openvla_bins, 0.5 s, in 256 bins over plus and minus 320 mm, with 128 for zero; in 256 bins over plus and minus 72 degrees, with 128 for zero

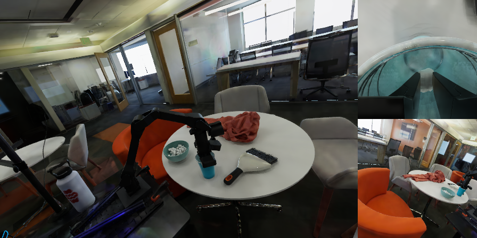R 136 225 742, 23 90 38, 11 37 -92, 10. Camera 589, -25 -89 -38

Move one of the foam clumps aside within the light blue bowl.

128 128 128 128 128 128 65
